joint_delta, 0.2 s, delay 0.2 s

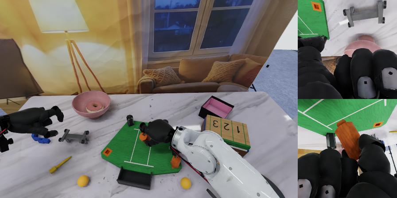R joints -78 -66 56 -92 -54 -19 14, 458 11 120, -2 55 -83, -96 -25 -14, 29, tips -57 -110 191, -45 -149 201, -50 -116 104, -25 -109 113, -14 -106 107. L joints 89 -3 -65 -103 2 -9 -6, 449 336 209, 6 -58 -81, 99 17 -4, 43, tips -28 111 211, -14 155 213, -23 116 122, -2 110 119, 11 106 111. Camera 164 -9 619, 72 1 -69, 0 -100 -2

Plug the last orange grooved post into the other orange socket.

R519427477568511506484471t500500500 L500500500500500500500503t500500500i500500500
